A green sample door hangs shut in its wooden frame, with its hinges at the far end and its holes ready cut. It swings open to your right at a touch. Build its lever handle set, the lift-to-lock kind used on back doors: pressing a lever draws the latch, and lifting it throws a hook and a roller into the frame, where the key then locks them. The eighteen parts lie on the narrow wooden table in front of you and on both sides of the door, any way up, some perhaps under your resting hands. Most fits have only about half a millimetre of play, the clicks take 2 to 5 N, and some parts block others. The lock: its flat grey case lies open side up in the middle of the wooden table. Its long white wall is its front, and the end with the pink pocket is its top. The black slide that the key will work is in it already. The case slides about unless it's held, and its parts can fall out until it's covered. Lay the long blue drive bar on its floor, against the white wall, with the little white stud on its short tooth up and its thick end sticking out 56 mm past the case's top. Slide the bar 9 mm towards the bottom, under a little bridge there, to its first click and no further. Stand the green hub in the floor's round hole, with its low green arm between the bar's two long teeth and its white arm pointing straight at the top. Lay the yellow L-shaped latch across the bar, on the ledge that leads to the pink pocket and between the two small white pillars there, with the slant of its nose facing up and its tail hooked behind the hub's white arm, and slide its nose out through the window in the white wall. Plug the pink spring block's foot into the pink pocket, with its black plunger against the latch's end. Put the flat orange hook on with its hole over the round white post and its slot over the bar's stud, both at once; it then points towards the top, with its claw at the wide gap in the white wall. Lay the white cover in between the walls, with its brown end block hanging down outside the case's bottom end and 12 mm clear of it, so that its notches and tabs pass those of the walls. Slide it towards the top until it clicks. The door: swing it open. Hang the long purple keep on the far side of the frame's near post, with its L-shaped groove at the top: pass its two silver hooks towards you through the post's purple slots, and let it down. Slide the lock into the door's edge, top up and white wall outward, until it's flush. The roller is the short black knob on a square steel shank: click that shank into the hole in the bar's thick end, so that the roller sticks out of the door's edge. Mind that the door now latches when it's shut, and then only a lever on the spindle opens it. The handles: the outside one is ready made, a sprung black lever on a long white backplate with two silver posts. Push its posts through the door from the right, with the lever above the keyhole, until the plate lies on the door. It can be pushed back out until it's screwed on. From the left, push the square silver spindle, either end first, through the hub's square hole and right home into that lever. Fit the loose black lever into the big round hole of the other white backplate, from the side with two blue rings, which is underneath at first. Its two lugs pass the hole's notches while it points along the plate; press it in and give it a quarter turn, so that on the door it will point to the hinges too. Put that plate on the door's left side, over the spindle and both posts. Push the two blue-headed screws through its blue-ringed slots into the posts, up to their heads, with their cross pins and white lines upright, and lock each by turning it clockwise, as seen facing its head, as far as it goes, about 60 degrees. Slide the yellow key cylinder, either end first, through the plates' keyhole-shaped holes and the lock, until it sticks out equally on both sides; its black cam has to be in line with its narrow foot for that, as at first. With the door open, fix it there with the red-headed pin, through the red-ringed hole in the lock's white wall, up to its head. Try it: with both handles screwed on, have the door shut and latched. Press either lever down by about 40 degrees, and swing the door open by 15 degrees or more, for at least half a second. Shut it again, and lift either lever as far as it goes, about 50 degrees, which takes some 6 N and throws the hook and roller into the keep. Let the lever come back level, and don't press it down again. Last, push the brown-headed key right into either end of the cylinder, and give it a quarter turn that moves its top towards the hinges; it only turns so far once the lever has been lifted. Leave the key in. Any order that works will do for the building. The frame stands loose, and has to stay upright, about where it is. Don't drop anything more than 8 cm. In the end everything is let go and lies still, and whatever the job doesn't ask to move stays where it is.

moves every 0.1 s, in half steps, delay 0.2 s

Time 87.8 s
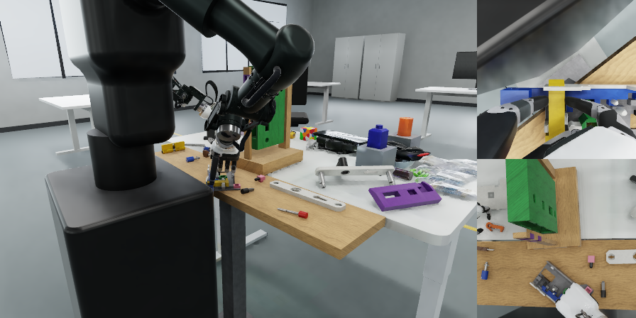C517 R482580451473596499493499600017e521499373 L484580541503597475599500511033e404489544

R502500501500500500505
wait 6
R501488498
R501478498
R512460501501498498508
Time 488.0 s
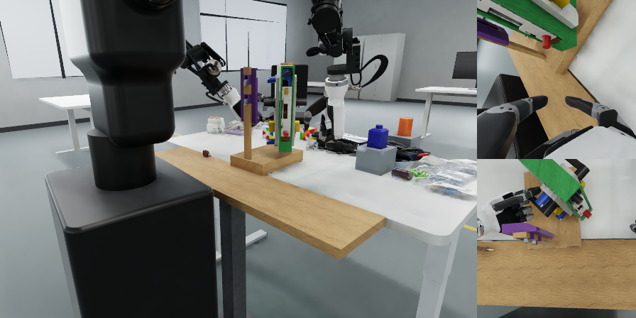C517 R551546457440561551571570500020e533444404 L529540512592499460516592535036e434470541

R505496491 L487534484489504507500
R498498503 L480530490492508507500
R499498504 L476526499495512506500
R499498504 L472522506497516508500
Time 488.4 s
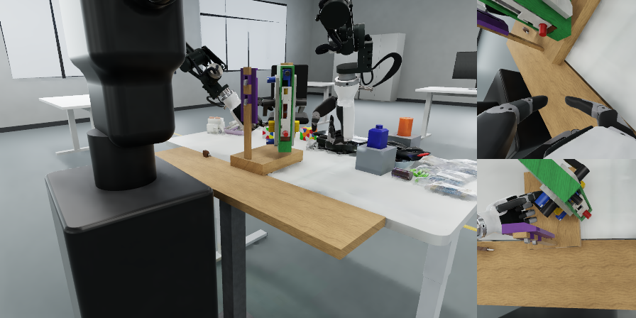C517 R554545450440561552571570499020e533443399 L529543511591498458515594529036e434472541

R499498504 L472518513498516506500
L474514517499516504500
L476512517502516504500
L478512518502518504500
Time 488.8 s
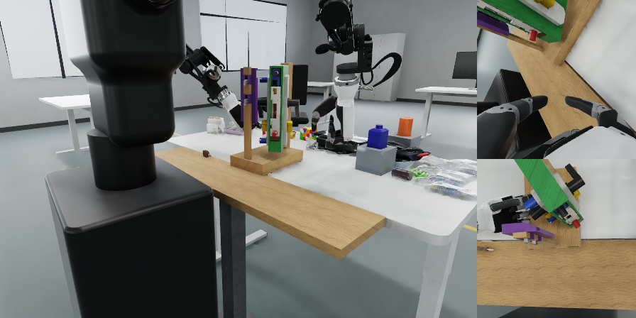C517 R554545451440561552571570500020e533443399 L525544513586499449517595526036e433472542

L480512520499518504500
L482514519499516504500
L484514520500514503500
L486514517500512503500
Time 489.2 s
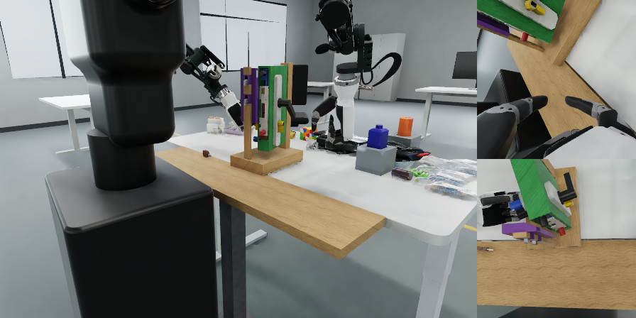C517 R554545451440561552571570500020e533443399 L523544518580499440519595524036e432471542

L488516516502510504500
L487516513502510504500
L489514511499510504500
L488514509499506504500
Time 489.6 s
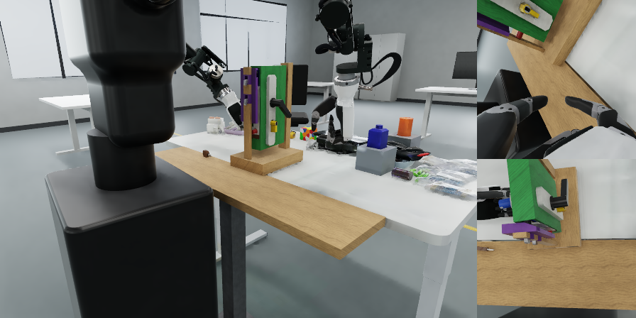C517 R554545451440561552571570500020e533443400 L522544521575499433521595523036e433472542

L489514507500504503500e512500494
L490514510502506504500e515502491
L490514513503508505500
L493512512502508504500
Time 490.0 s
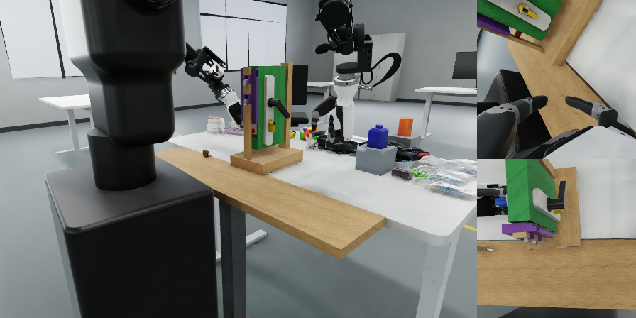C517 R554545451440561552571570500020e533443400 L522544523572498430523595521036e434473541

L494512508
L493512502
L494510498
L494510498
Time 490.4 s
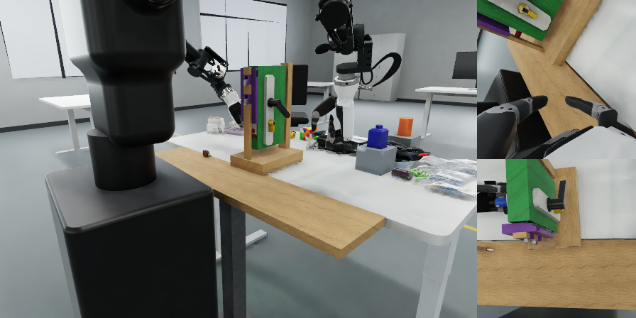C517 R554545451440561552571570500020e533443400 L521545525569500427523595521036e436475539

L494510498
L492510497
L494508498
L494508498
L494508498
L494508498
L499496502504500498500
L503482505509500492500
L507474508510502490500
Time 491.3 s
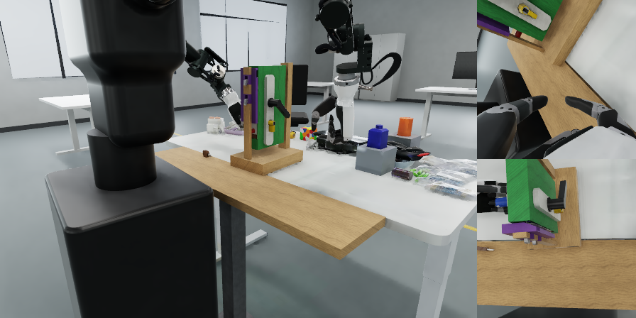C517 R554545451440561552571570500020e533443400 L521545525569500428523595522036e436474539

L512468507509500489500
L512466504509498489500
L510468503507498491500
L508466499507500491500e498466503
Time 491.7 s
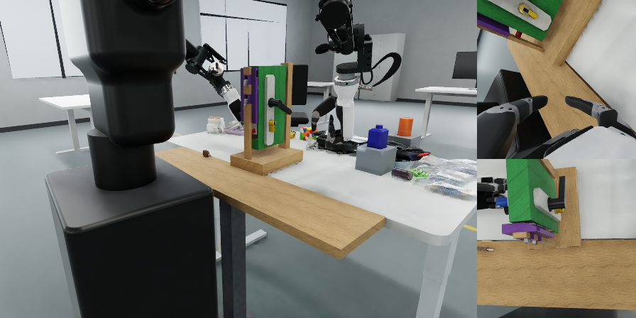C517 R554545451440561552571570500020e533443400 L522541527569501428528592528036e434471541

L508466499509498489500e498466503
L504466495507498491500
L498470493506498492500
L496472489504498495500
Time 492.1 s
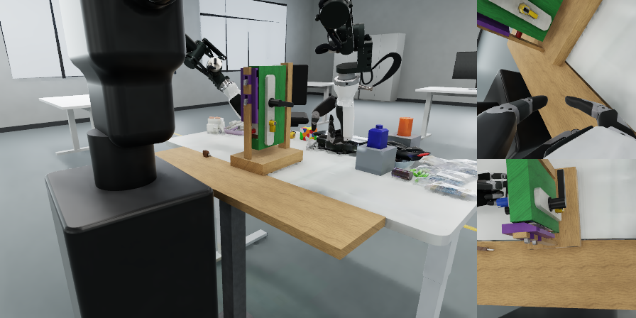C517 R554545451440561552571570500020e533443400 L523536527570500429533588533036e433465542

L493474487
L497480490
L501488498
L504494501
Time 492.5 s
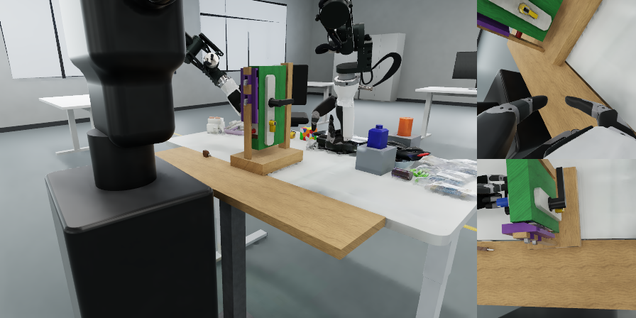C517 R554545451440561552571570500020e533443400 L521532524571501430534587535036e431460543

L504494501
L504494501
L504494501
L503494500
L503496500
hold
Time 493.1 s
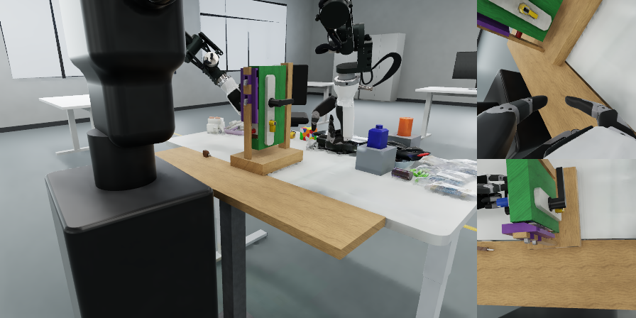C517 R554545451440561552571570500020e533443400 L522531524571500430535587535036e430460543

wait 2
L505506504
L507514508
L505522507498498503500
L505526507496498505500
